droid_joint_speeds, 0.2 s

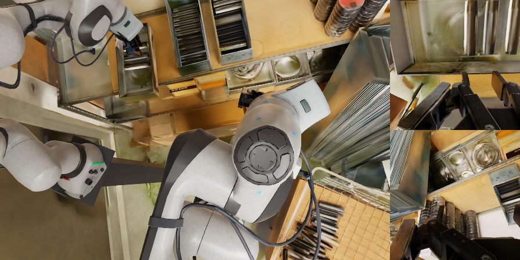R joints -1 -62 -9 -159 -5 126 -6, 352 -332 873, 47 1 -88, -3 100 -1, 87. L joints -20 -1 8 -139 -4 137 55, 457 175 624, -5 -3 -100, 90 44 -6, 36. Camera 162 -320 1505, 9 22 -97, 35 -92 -17

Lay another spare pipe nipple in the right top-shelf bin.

[0.00, 0.00, 0.00, 0.00, 0.00, 0.00, 0.00, 0.00, 0.09, -0.02, 0.10, -0.31, -0.01, 0.31, 0.22, 0.53]
